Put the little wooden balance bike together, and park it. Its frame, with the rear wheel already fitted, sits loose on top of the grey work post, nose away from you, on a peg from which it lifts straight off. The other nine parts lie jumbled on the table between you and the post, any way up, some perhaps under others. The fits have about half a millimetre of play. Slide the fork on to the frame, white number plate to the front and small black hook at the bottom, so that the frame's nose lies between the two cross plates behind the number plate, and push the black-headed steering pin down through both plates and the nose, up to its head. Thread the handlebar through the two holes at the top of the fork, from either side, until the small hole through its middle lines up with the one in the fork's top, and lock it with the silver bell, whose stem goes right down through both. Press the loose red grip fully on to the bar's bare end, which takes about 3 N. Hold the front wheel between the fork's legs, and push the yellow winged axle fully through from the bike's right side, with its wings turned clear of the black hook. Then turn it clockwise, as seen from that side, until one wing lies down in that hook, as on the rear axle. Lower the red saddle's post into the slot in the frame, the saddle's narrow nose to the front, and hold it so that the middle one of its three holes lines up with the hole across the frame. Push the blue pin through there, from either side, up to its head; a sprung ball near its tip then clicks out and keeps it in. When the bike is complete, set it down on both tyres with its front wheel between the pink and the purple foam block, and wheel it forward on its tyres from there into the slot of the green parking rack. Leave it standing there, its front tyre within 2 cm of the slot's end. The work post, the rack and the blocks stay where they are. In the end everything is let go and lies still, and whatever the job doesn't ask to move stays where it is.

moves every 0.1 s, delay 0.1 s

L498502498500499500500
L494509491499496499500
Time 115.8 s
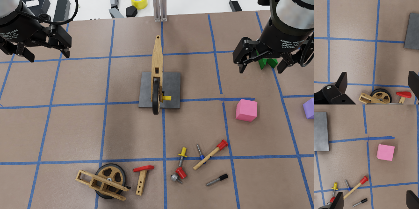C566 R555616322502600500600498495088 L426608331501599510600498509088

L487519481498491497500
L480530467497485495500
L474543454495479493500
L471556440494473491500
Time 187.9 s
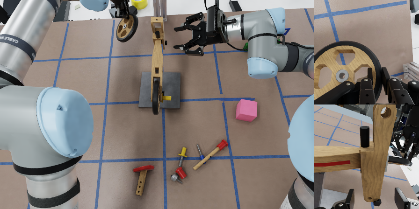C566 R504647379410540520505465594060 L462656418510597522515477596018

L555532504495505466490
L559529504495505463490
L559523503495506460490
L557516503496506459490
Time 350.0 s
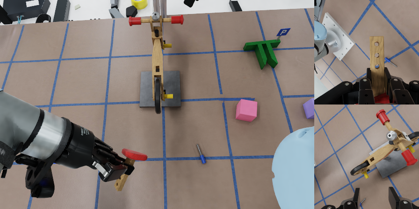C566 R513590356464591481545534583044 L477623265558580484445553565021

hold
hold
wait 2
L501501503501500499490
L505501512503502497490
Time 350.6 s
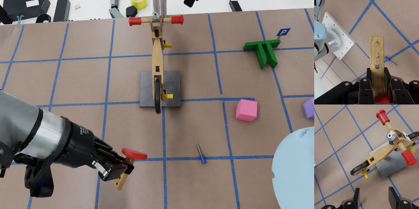C566 R513590356464591481545534583044 L477622265558580484445552565021

L510500526507505493490
L516499544512509488490
L521499562517513483490
L525498578523516479490
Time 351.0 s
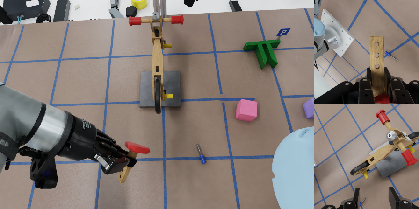C566 R513590356464591481545534583044 L479622272562577486452551571021

L528499592528518476490
L529501601533519474490
L528504607537519473490
L525507608541519472490
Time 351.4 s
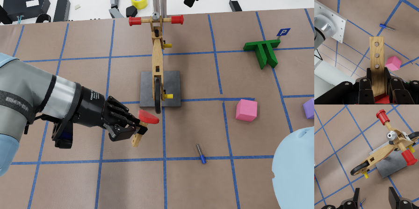C566 R513590356464591481545534583044 L486622295575566493473540588021

L522510606543518472490
L517513601544516473490
L513515593544514474490
L509517584543512476490
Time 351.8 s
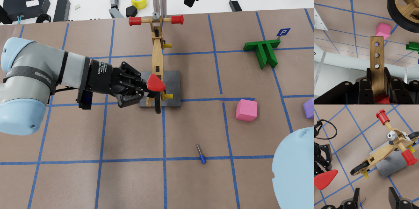C566 R513590356464591481545534583044 L492625320588547501493510599021

L506518572540510479490
L503517560535507482490
L501515546529505486490
L500512533521503490490
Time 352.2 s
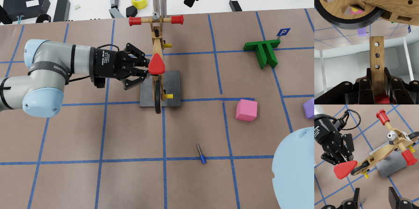C566 R513590356464591481545534583044 L493629337595530507500478598021

L499508521514502493490
L499505512508501496490
L499503506504501498490
L499502503
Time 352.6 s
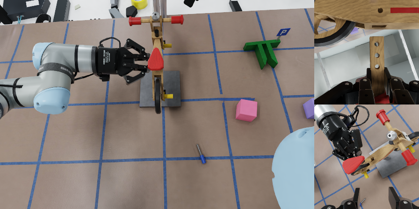C566 R513590356464591481545534583044 L493630342597524508500467595021

L499501502
hold
hold
hold
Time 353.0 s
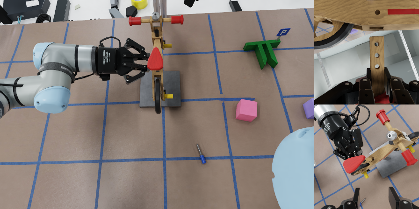C566 R513590356464591481545534583044 L493630342597524508501467594021

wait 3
R500501500
R500504500500501499500
R500509500500502498500
R499516499500504497500
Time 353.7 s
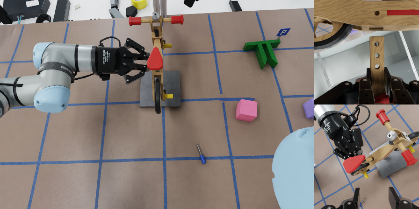C566 R513591357464591481545535582044 L493631342597524508501467594021

R499522497501505496500
R498530495502506495500
R498538493502508494500
R498545489503509493500
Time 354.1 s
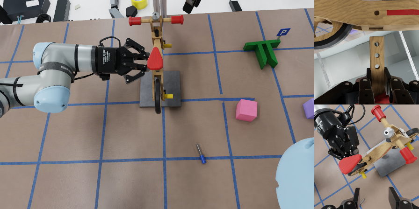C566 R513597356467593484550532580044 L493630342597524508500467594021

R499552485503511492500
R500558480503512492500
R501564474504514492500
R502570468504515492500
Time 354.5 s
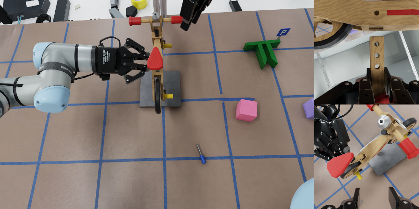C566 R513610353471595488559527576044 L493631342597524508500467594021

R503575461505516492500
R505578454506516492500
R507581447506517492500
R510582440507518492500
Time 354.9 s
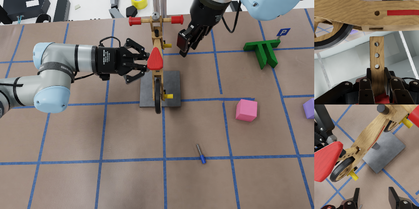C566 R513628343477597496570520568044 L493631342597524508501467594021

R512583434507518493500
R515582428508518493500
R517580423508518494500
R520577419508518495500
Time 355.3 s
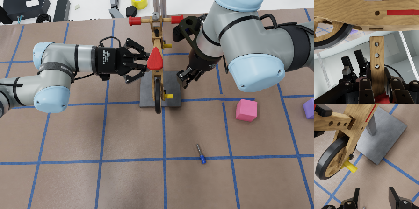C566 R516648327483598505581511558044 L493631342597524508501467594021

R522574417508518496500
R523569416508518497500
R524564417508517497500
R525558420508516498500
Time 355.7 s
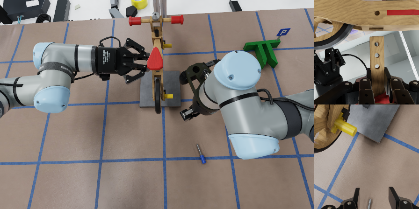C566 R521666308488598513589505546044 L493631342597524508501467594021

R525552424507514498500
R524546430506513499500
R522539437506511499500
R519532446505510500500
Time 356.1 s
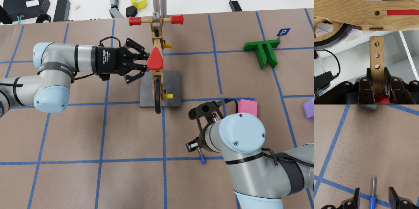C566 R527679290491598520594501535044 L493631342597524508501467594021

R516525457504508500500
R512517469503506500500
R508511480502504500500
R504506489
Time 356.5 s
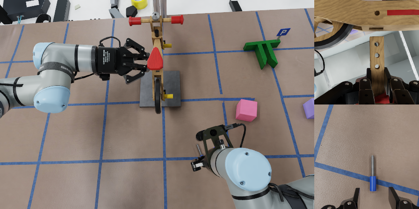C566 R531684280492597524596500529044 L493631342597524508501467594021

R502503494
R501501497
hold
hold
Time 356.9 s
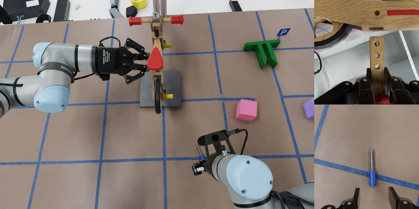C566 R531685279493597524596500528044 L493631342597524508501467594021

hold
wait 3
R500506502500499500485
R499511504500499500485
R499517505500498500485
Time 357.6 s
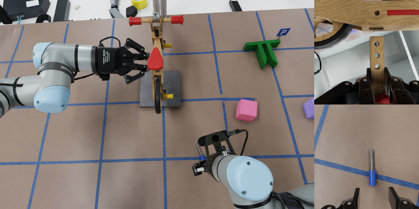C566 R531685279493597525596500528044 L493631342597524508501467594021

R499516504
R499518504500499500495
R499520505500499501500
R499522505
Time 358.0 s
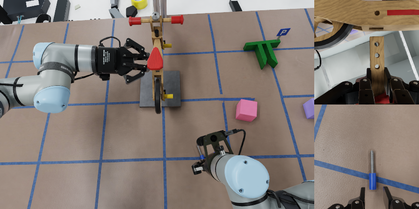C566 R531690280492597525596500529029 L493631342597524508501467594021

R499518504
R499519504
R498519505
R498518504
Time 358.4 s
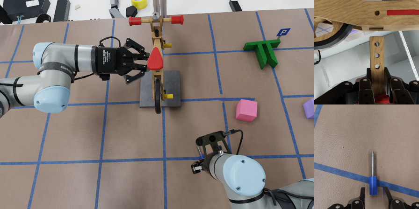C566 R531694281492597525595501530029 L493631342597524508501467594021

R499517504
R499514503
R499511502
R499508502
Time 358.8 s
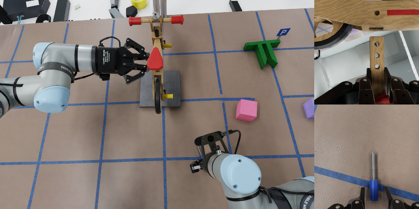C566 R531698282492597525595501530029 L493631342597524508501467594021

R500506501
R500504501
R500503501
R500502500499499500471
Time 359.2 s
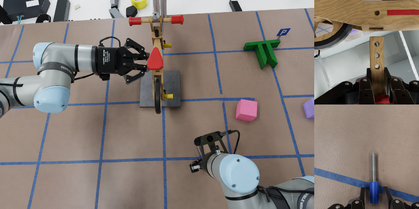C566 R530699282492597525595501530029 L493631342597524508501467594021

R500501500499499500471
R500501500499499500471
hold
R500500501500500500482
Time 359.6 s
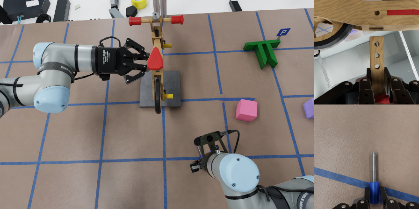C566 R530699282491597524595501531013 L493631342597524508501467594021

R500500500500500500488
R500500500500500500488
R500500500500500500488
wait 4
R500493500
R500486500
R500463500
R500442500
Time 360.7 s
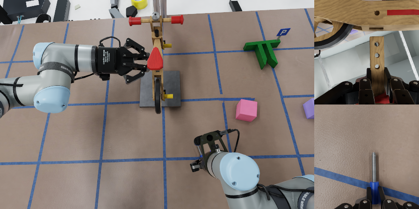C566 R530698282491597523595501531013 L493631342597524508501467594021

R505437508500493499490
R509437516500486498490
R516442527499479497490
R520447536499474497490
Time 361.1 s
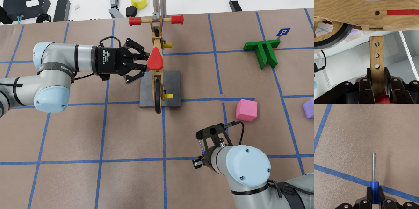C566 R532683285491597523593500537013 L493631342597524508501467594021

R517461530499479498490
R512473522500485499490
R507484513500492499490
R504492507500496500490
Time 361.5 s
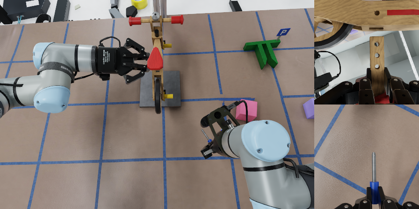C566 R535674292489597520585499552013 L493631342597524508501467594021

R502496503
R501498502
hold
hold
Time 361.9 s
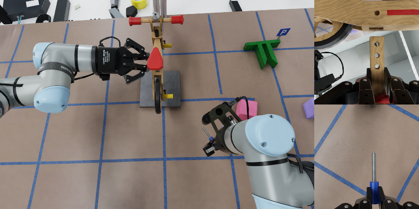C566 R536673293488597520584499554013 L493631342597524508501467594021

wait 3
L500502501
L500504502
L500506502
L500508503
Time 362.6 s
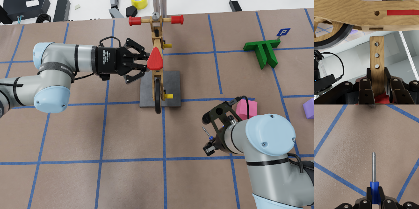C566 R536673293488597520585499553013 L493631342597524508501467594021

L500508503
L500507502
L500506502
L500505502
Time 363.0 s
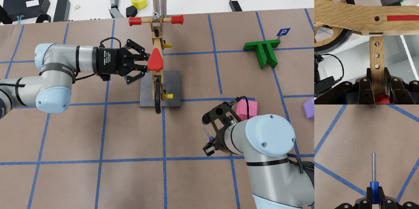C566 R536673293488597520585499553013 L493633343597524508501467594021

L500505502
L500504502
L500504501
L500504501
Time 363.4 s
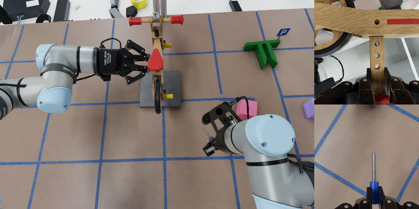C566 R536673293488597520584499553013 L493634343597524508501467594021

L500506502
L500509503
L500509503
L500511504
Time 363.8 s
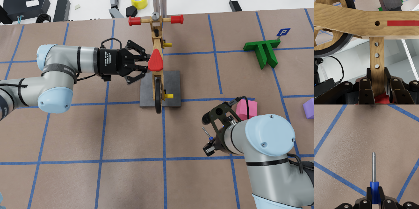C566 R536673293488597520584499554013 L493635344597524508501467594021

L500511504
L500510503
L500510503
L500510503
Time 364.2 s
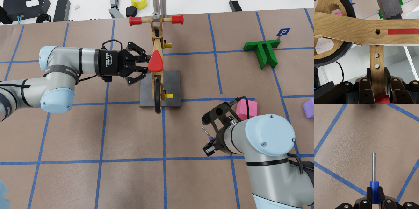C566 R536673293488597520584499554013 L493637344597524508500467594021

L500510503
L500508503
L500508503
L500507502
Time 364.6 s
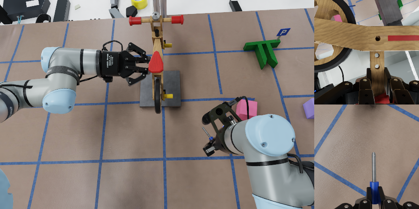C566 R536673293488597520584499554013 L493639345597524508500467594021

L500507502
L500507502
L500506502
L500506502
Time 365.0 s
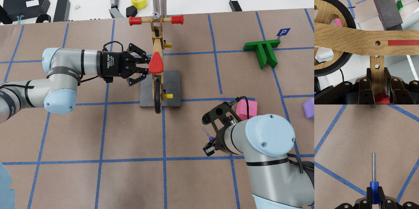C566 R536673293488597520584499554013 L493640346597524508500467594021

L500506502
L500506502
L500505502
L500505502
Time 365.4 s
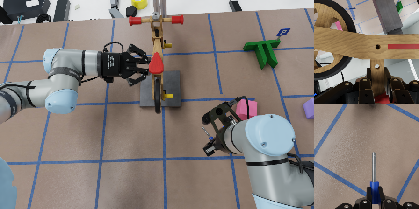C566 R536673293488597520584499554013 L493641346597524508500467594021

L500505501
L500505501
L500504501
L500504501
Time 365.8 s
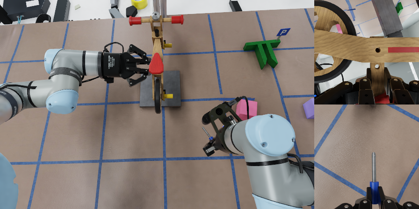C566 R536673293488597520584499554013 L493642346597524508500467594021

L500505501
L500505502
L500505501
L500504501
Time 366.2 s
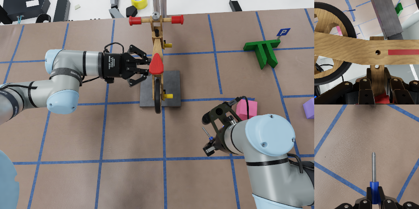C566 R536673293488597520584499554013 L493643346597524508500467594021

L500503501
hold
hold
hold
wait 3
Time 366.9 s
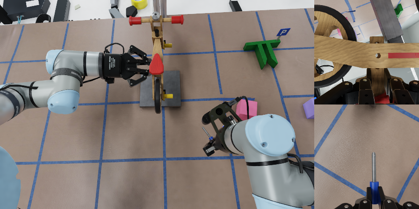C566 R536673293488597520584499554013 L493644347597524508501467594021

hold
R499498503500499500490
R496494511500494499490
R491487524500488499490
R485480540500480499490
R479473555500473499490
R474468569500466499490
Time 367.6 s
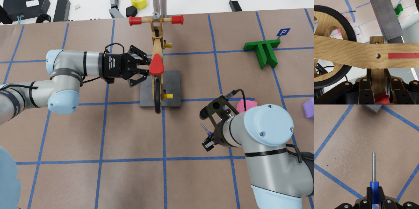C566 R534670299487597519578498563013 L493644347597524508501467594021

R469465579500461499490
R466464586501457499490
R464465589501454499490
R464467589502454500490
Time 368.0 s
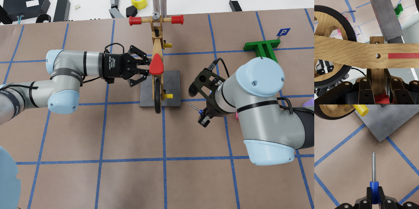C566 R526661319483597514554497584013 L493644347597524508501467594021

R465471585502455501490
R467475578502458501490
R470480568502463502490
R475485555502469502490
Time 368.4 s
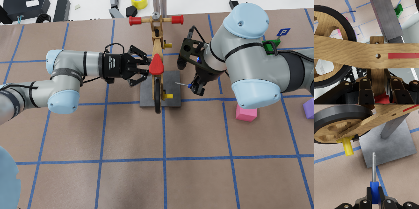C566 R518654339478597509520496598013 L493644347597524508501467594021

R481490540502477501490
R488495526501485501490
R493498515501491500490
R496500507500496500490
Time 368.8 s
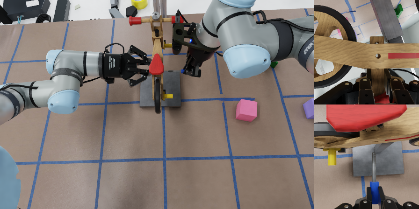C566 R514651348476597506502494600013 L493644347597524508501467594021

R498500503
hold
hold
hold
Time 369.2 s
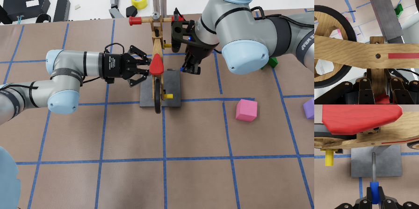C566 R513651349476597506500494600013 L493644347597524508501467594021

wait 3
R498500500
R495500500
R493500500
R491500500
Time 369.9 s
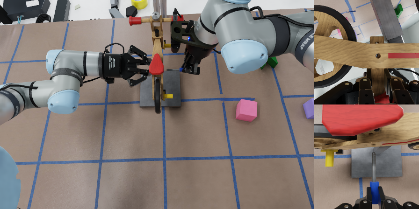C566 R513651349475597505500495600013 L493644347597524508501467594021

R492500500
R493499501
R494499501
R495499501
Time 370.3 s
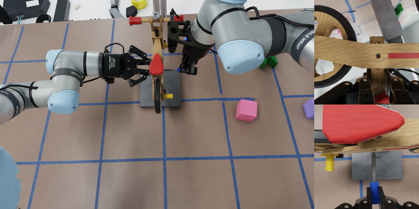C566 R511651349475597505500495600013 L493644347597524508501467594021

R495500501
R495500500
R493500500
R492500501
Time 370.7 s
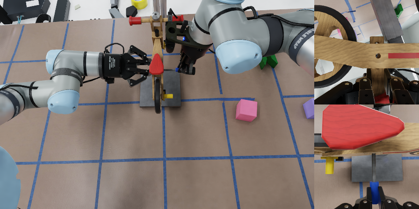C566 R509651349475597505500495600013 L493644347597524508501467594021

R490500500
R489500500
R488500500
R488500501
